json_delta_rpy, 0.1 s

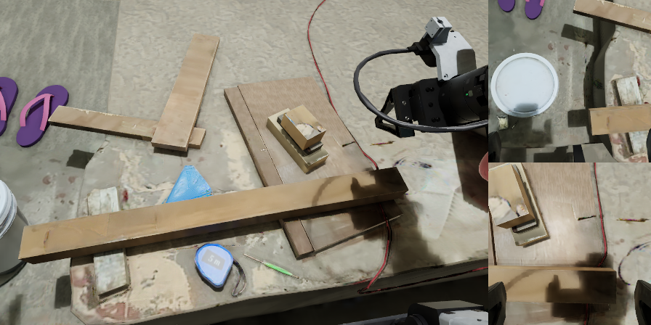R 302 -321 236, 46 5 -89, 9 -100 -1, 85. L 270 351 316, 46 -1 -89, 0 -100 2, 98. Camera 54 -4 559, 50 -14 -85, -14 -99 8

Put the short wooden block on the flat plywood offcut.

{"done": true}
